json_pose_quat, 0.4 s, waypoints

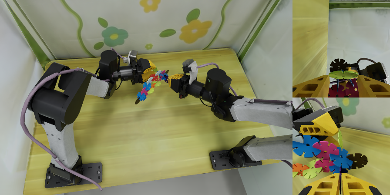R 306 -77 142, 62 73 -28, 66 -68 -31, 1. L 357 -8 138, 13 -99 -8, 12 -7 99, 31. Camera -53 84 726, 44 -8 -90, -10 -99 5
{"right": {"position": [0.306, -0.077, 0.142], "rotation": [0.337, -0.770, -0.213, -0.498], "gripper": 0.001}, "left": {"position": [0.357, -0.008, 0.138], "rotation": [0.676, 0.731, 0.089, 0.010], "gripper": 0.031}}

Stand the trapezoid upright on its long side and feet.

{"right": {"position": [0.305, -0.075, 0.144], "rotation": [0.343, -0.765, -0.221, -0.499], "gripper": 0.000}, "left": {"position": [0.352, -0.011, 0.137], "rotation": [0.676, 0.732, 0.081, -0.003], "gripper": 0.028}}
